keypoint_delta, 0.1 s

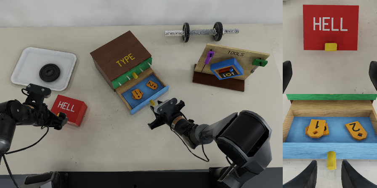R 66 810 283, -50 56 66, 81 2 59, 31. L -313 709 210, 7 97 25, 96 0 -27, 104. Camera 865, 0 92 38, 100 -1 0

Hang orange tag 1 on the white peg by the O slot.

R486451517504523478512530481 L500500500505501498496501501
